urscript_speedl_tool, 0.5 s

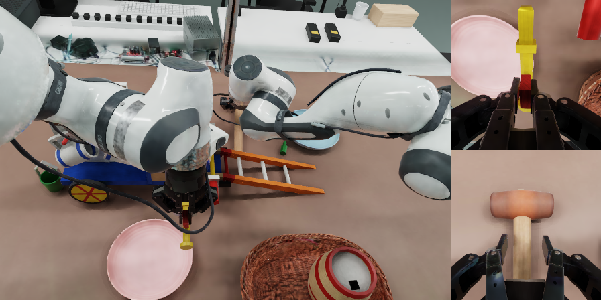R 127 695 805, 10 85 51, 99 -9 -4, 50. L -25 589 316, 1 99 -17, 100 0 8, 12. Camera 745, 8 75 66, 99 -10 0

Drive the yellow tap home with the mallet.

speedl(in_tool([0.000, 0.000, 0.029, 0.00, 0.00, 0.00]), a=5) # right
rq_move(106) # right
speedl(in_tool([0.001, -0.002, -0.001, 0.00, 0.01, 0.00]), a=5) # left
rq_move(255) # left
